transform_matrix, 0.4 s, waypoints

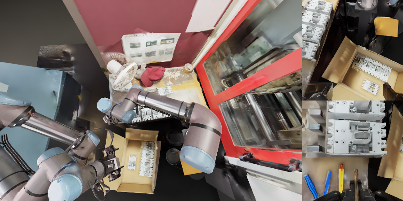R 272 120 116, 1 -14 -99, -100 0 -1, 6. L -8 131 292, 6 -35 -93, -98 -18 0, 88. Camera 76 -3 974, 31 -14 -94, -17 -98 8
right matrix: -0.002 -1.000 0.005 0.272 -0.991 0.001 -0.136 0.120 0.136 -0.005 -0.991 0.116; gripper: 0.006
left matrix: 0.169 -0.984 0.065 -0.008 -0.918 -0.180 -0.354 0.131 0.360 0.000 -0.933 0.292; gripper: 0.088

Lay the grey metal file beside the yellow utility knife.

right matrix: -0.004 -1.000 0.004 0.270 -0.990 0.003 -0.139 0.115 0.139 -0.004 -0.990 0.018; gripper: 0.000
left matrix: 0.169 -0.984 0.065 -0.008 -0.918 -0.181 -0.354 0.131 0.360 0.000 -0.933 0.292
